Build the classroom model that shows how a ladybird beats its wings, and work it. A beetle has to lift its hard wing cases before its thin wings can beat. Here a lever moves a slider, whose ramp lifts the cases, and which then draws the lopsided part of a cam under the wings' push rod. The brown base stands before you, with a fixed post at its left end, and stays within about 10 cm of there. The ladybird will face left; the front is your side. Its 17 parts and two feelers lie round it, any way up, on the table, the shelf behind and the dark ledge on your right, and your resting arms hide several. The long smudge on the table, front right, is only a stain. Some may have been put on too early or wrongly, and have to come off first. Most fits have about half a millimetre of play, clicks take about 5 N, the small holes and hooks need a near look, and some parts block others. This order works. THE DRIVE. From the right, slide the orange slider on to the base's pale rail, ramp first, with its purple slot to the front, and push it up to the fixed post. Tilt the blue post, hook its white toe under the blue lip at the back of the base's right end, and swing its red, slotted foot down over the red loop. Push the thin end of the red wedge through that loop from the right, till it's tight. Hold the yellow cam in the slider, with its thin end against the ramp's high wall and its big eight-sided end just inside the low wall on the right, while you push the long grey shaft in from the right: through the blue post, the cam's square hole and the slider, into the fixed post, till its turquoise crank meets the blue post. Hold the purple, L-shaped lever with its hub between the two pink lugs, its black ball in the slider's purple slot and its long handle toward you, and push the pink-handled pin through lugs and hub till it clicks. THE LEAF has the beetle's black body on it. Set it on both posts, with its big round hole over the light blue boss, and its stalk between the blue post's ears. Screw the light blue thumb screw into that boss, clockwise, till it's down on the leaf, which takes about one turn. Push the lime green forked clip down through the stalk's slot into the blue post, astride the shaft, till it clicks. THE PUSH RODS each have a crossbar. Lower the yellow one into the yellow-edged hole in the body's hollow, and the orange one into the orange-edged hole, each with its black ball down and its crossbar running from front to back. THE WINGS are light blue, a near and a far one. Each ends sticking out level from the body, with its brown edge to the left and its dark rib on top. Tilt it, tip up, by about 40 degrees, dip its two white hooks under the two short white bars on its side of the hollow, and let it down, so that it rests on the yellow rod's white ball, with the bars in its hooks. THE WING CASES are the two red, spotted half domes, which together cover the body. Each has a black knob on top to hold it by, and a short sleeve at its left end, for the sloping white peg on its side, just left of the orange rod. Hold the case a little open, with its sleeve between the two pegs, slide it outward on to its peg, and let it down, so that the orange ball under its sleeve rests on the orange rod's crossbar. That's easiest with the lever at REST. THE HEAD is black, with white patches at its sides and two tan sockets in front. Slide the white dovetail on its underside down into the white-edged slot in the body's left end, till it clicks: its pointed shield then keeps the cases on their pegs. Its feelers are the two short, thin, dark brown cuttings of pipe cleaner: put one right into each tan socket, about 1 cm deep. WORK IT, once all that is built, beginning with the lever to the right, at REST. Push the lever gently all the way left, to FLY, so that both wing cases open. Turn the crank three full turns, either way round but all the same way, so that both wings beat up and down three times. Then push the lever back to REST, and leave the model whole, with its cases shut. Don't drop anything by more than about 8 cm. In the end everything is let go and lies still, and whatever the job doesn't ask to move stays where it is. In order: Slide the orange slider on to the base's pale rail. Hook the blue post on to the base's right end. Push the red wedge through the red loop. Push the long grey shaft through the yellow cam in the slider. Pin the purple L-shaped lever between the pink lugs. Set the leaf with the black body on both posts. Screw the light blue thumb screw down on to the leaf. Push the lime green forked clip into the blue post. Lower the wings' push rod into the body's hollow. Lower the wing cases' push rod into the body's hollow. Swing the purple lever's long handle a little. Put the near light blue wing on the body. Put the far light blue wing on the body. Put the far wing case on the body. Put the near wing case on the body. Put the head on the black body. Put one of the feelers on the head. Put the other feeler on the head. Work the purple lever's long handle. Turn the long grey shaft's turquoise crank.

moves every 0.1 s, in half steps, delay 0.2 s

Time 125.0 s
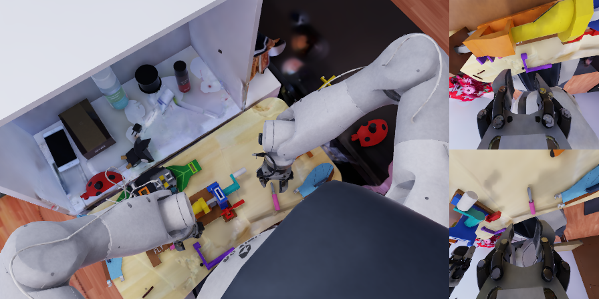C573 R533769306499597474600501501041e583648335 L474768269510598485591497540043e428642249

R509524497501478498500e463502502 L507534497489482502500
R507522500501488498500 L507528497494490501500
R502520497 L508522498
R502520497 L506518499e513508509
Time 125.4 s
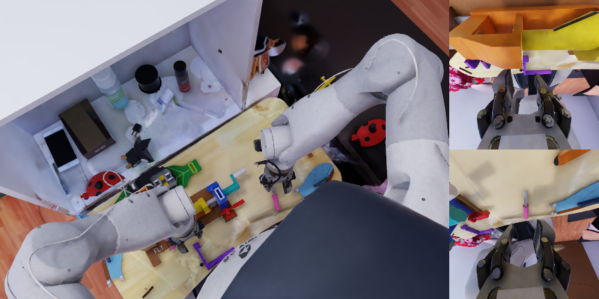C573 R536774305504596474598501519041e577649336 L474774267512597477584502554043e430649250

R499518497 L504518498e515506510
R497516501502498501500 L501516498
R497514501 L501516498
R497514501 L505516496
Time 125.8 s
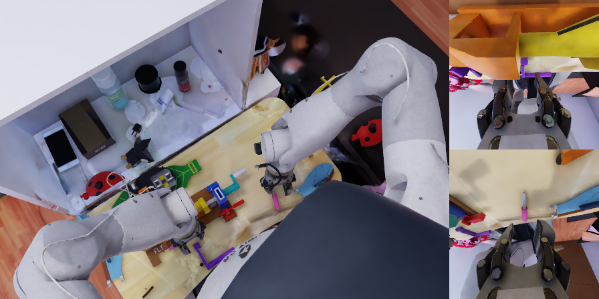C573 R536777304505596474598500520041e575651336 L475778267512597477584502554043e432652251

R497512501 L504512498
R496506502 L503506499
R496502502
R496502502
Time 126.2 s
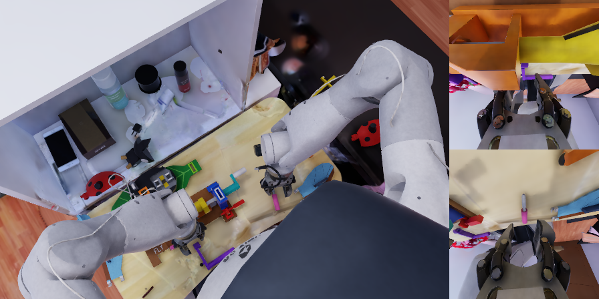C573 R537779304505596474598500520041e575653336 L475780266512597477584502555043e433653251

R496502502
R496500502
R496500502
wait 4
R502516497
R504530493
R506524492
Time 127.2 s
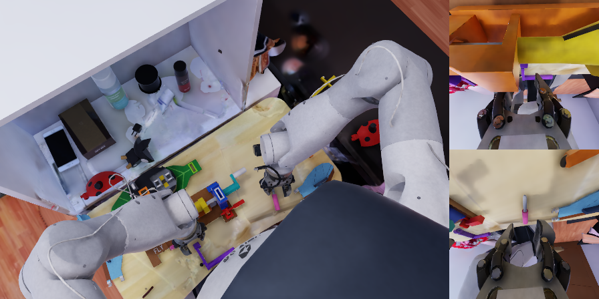C573 R536780304504597474598501521041e574653336 L476780267513597477584502554043e433654251

R504520493
R501520496
R502520494
R502516494
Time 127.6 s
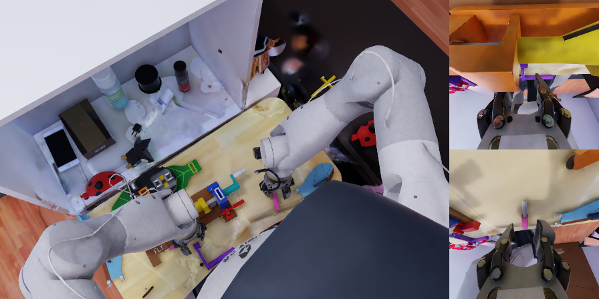C573 R537784303504597474598501521041e573656335 L476780267513597477584502554043e433654251

R502512494
R502512497
R501514496
R501514496
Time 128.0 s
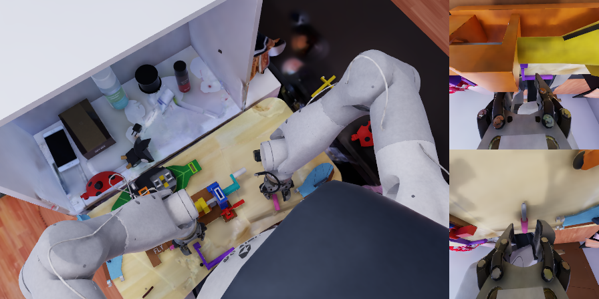C573 R537787302505597474598501521041e571659335 L476780267513597477584502554043e433654251

R502508497
hold
R501500498500498500460
R501500498501498498460
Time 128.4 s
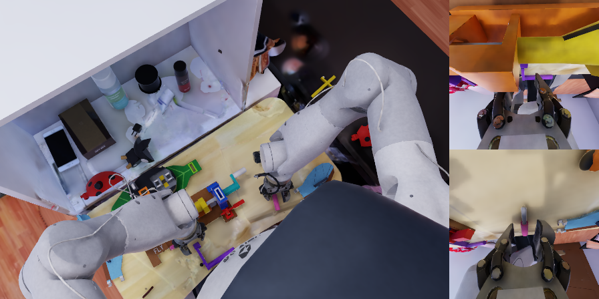C573 R537789302505597474598501521041e571661335 L476780267513597477584502554043e433654251

R501500498500500500473
R501500498500500500487e508504498
R501500498500500500487
R501500498498500499487
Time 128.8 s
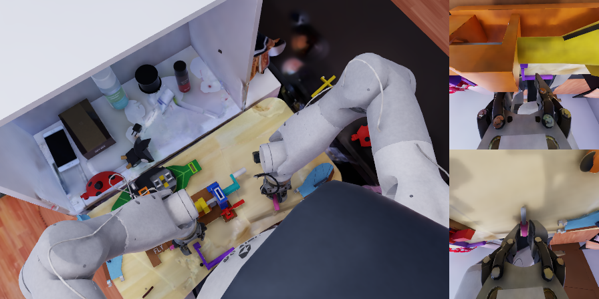C573 R537790302505597475598501521014e570661335 L476780267513597477584502554043e433654251

hold
hold
hold
hold
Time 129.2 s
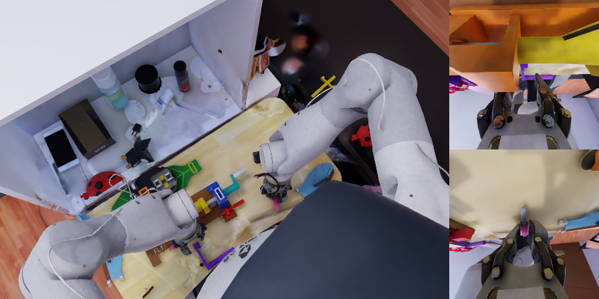C573 R537789302505597474598501521014e571661335 L476780267513597477584502554043e433654251

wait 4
R500482500
R500464500
R498460499502512501490
R498462499502522501490
R496474495499530502490
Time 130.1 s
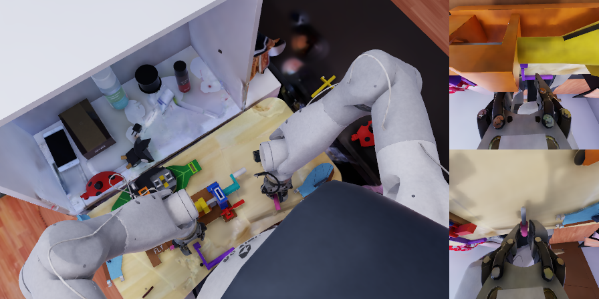C573 R537785302505597474598500520014e573659335 L476780267513597477584502554043e433654251

R489484495499536502490
R490492493500538500490
R489492491499538502490e547518491
R488494489499540502490e547520488
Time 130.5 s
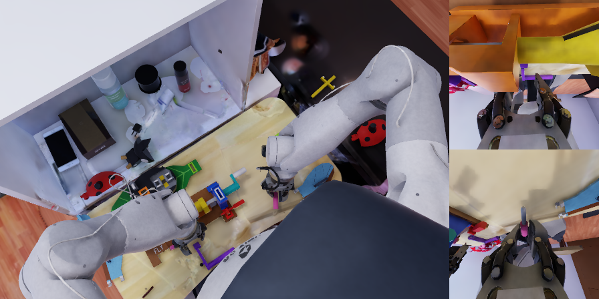C573 R536781302499597475600500497014e582657335 L476780267513597477584502554043e433654251

R486494488499540502490
R484494487499538502490
R486496488499538502490
R486498488500538500490
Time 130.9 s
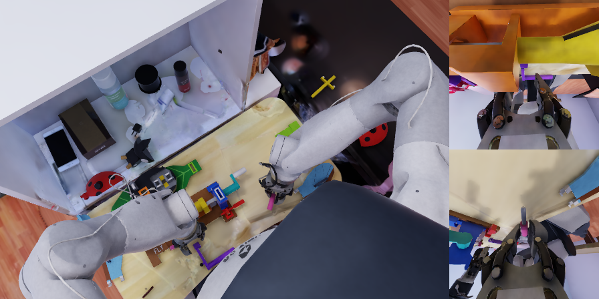C573 R534780300491597476595501469014e589660333 L476780267513597477584502554043e433654251

R487498487500538500490
R487498487499538502490
R489500488497538501490
R488502489498538499490e522522486
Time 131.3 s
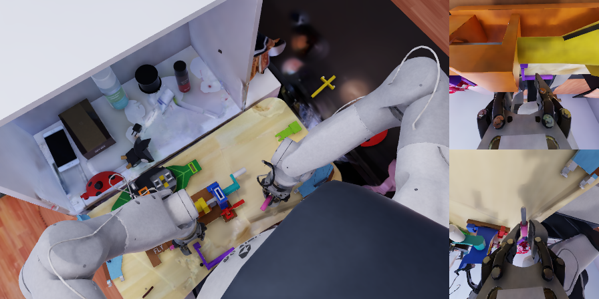C573 R531780299485597480582501443014e593663331 L476780267513597477584502554043e433654251

R488502489500538500490e522524486
R491502489499540502490
R493504488497538501490
R496506492498538499490
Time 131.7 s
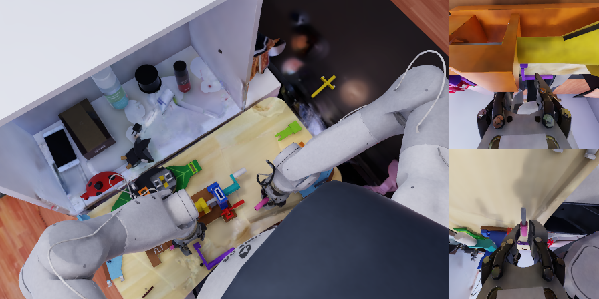C573 R528780298479597485563501423014e596667329 L476780267513597477584502554043e433654251

R496508492500538500490
R500512493500522500490
R503516492498508499490
R499516497
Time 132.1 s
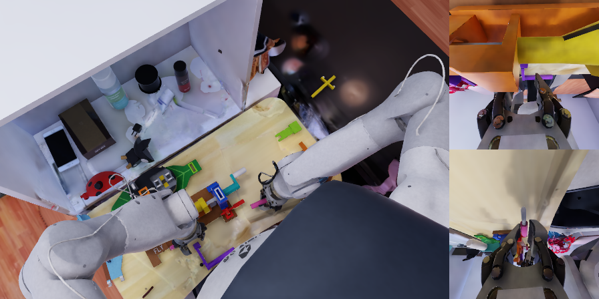C573 R527782297476597490541501409014e598670328 L476780267513597477584502554043e433654251

R498514499
R498514499
R498516499
R498514499500502500490
